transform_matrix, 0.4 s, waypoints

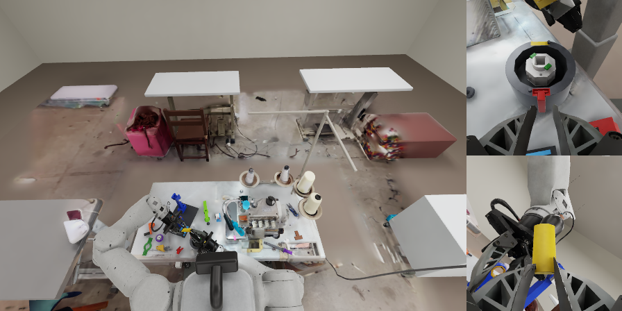R 319 173 168, 55 78 30, 38 -55 74, 21. L 349 223 91, -35 -60 -71, -87 49 1, 22. Camera -71 -56 1216, 66 -2 -75, -5 -100 -2
right matrix: -0.742 0.382 0.551 0.319 0.295 -0.553 0.780 0.173 0.603 0.741 0.297 0.168; gripper: 0.021
left matrix: -0.345 -0.870 -0.353 0.349 -0.625 0.493 -0.604 0.223 0.700 0.012 -0.714 0.091; gripper: 0.022

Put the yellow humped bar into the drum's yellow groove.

right matrix: -0.747 0.374 0.550 0.322 0.292 -0.558 0.777 0.172 0.598 0.741 0.308 0.174; gripper: 0.010
left matrix: -0.346 -0.870 -0.352 0.349 -0.625 0.493 -0.605 0.223 0.700 0.011 -0.714 0.091; gripper: 0.023
